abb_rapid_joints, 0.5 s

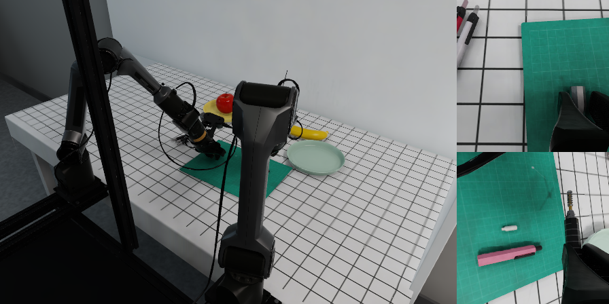R joints 22 99 -59 29 20 -91, 384 -97 98, 42 40 -81, 90 -11 41, 13. L joints -45 110 -55 57 28 -93, 349 88 19, 56 1 -83, 2 -100 0, 24. Camera -351 -530 668, 64 51 -56, 63 -78 1
T_ROB_R: MoveAbsJ [21.7,99.1,-58.8,29.3,20.0,-90.9], vmax, fine, tool0;
T_ROB_R: g_MoveTo 13.1;
T_ROB_L: MoveAbsJ [-44.7,109.6,-55.2,56.7,28.2,-92.9], vmax, fine, tool0;
T_ROB_L: g_MoveTo 23.9;

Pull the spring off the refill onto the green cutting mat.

T_ROB_R: MoveAbsJ [22.4,98.7,-58.2,30.3,20.2,-92.7], vmax, fine, tool0;
T_ROB_R: g_MoveTo 0.0;
T_ROB_L: MoveAbsJ [-43.9,104.5,-56.0,47.7,28.8,-78.1], vmax, fine, tool0;
T_ROB_L: g_MoveTo 24.5;
